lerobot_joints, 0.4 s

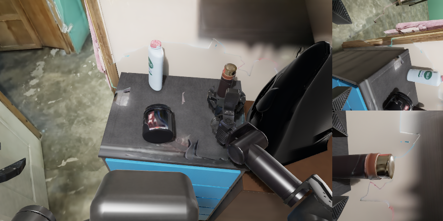R joints -42 -45 57 -95 -62 2 -46, 676 -241 94, 97 -10 -21, -10 -99 0, 99. L joints 26 24 75 -151 8 72 -87, 266 439 195, 76 -32 -57, -39 -92 1, 103. Camera 0 -48 867, 57 5 -82, 10 -100 0
{"right_j1.pos": -42.1, "right_j2.pos": -44.7, "right_j3.pos": 56.9, "right_j4.pos": -94.7, "right_j5.pos": -62.1, "right_j6.pos": 1.9, "right_j7.pos": -45.6, "right_grip.pos": 96, "left_j1.pos": 25.8, "left_j2.pos": 24.0, "left_j3.pos": 75.2, "left_j4.pos": -151.3, "left_j5.pos": 7.7, "left_j6.pos": 72.4, "left_j7.pos": -87.3, "left_grip.pos": 100}

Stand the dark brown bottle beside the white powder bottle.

{"right_j1.pos": -44.7, "right_j2.pos": -41.5, "right_j3.pos": 56.8, "right_j4.pos": -88.2, "right_j5.pos": -61.9, "right_j6.pos": 2.1, "right_j7.pos": -42.1, "right_grip.pos": 96, "left_j1.pos": 25.8, "left_j2.pos": 24.0, "left_j3.pos": 75.2, "left_j4.pos": -151.3, "left_j5.pos": 7.7, "left_j6.pos": 72.4, "left_j7.pos": -87.3, "left_grip.pos": 100}
